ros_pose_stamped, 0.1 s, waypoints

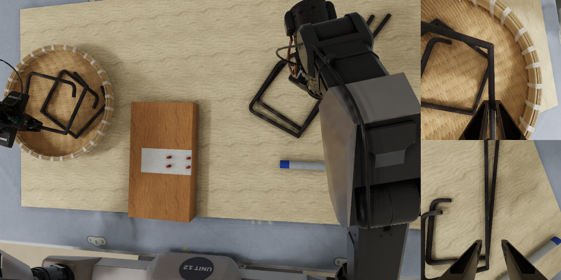R 377 -289 87, -15 -11 -98, -52 -83 18, 27. L 338 361 102, -17 4 -98, -95 25 17, 8. Camera 297 -206 736, 0 22 -98, -2 -97 -22
right_pose: {position: {x: 0.3766, y: -0.2891, z: 0.0871}, orientation: {x: 0.956, y: -0.278, z: -0.059, w: 0.076}}
right_gripper: {position: 0.0272}
left_pose: {position: {x: 0.3384, y: 0.3607, z: 0.1021}, orientation: {x: 0.609, y: -0.789, z: -0.069, w: 0.054}}
left_gripper: {position: 0.0083}

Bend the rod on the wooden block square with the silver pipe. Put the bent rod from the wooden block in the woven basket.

right_pose: {position: {x: 0.3739, y: -0.2891, z: 0.0832}, orientation: {x: 0.956, y: -0.273, z: -0.067, w: 0.082}}
right_gripper: {position: 0.0270}
left_pose: {position: {x: 0.3385, y: 0.3605, z: 0.1022}, orientation: {x: 0.610, y: -0.788, z: -0.070, w: 0.053}}
left_gripper: {position: 0.0000}
